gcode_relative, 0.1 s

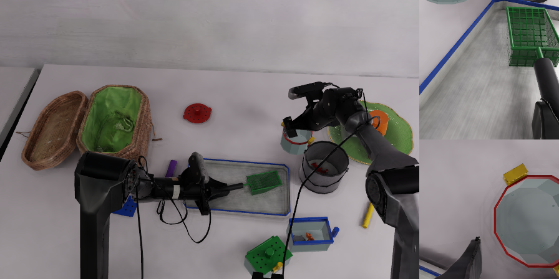R 513 -160 105, 39 16 -91, 36 -93 0, 98. L 349 54 27, 28 -87 -40, -95 -31 0, 14. Camera -217 56 957, 62 4 -78, 6 -100 0

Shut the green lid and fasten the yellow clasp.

T1 G91 G1 X0.0 Y0.0 Z0.0 A0.0 B0.0 C0.0 S99.0
T2 G91 G1 X0.4 Y0.1 Z0.0 A0.2 B0.1 C0.0 S32.5
